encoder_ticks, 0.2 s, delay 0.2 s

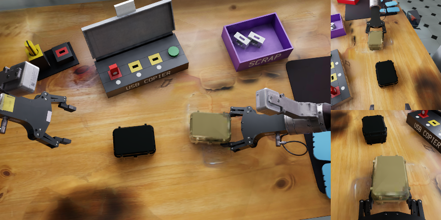R joints 61 62 -101 -87 50 -15 40, 372 -143 19, 10 83 -54, 99 -11 0, 62. L joints -73 72 86 -97 -40 6 -68, 364 198 139, -8 -69 -72, -99 11 0, 61. Camera 125 14 812, 36 -2 -93, -5 -100 0
2743,2756,896,1059,2618,1882,2509,62,1212,2865,3030,949,1589,2117,1270,61

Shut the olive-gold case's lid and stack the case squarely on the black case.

2743,2756,896,1059,2618,1882,2509,47,1203,2881,3025,982,1590,2087,1232,60
